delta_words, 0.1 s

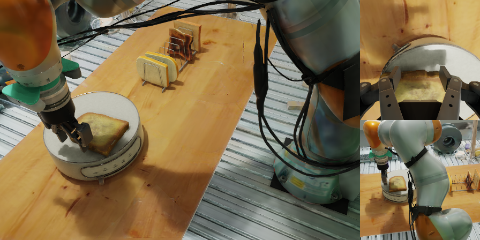R -296 616 484, 0 100 0, -88 0 47, 68. Camera 744, -3 74 67, 100 4 0

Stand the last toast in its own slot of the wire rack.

R right 4 up 1 tipaway 0 close 1
